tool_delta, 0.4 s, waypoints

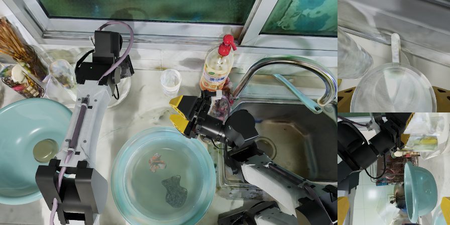R 20 556 227, -90 3 44, 1 100 -4, 93. L -177 610 402, -16 78 61, 96 -3 29, 64. Camera 754, 1 93 37, 100 -1 0

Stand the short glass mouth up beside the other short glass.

R498491499502499498501 L496508470459501453459
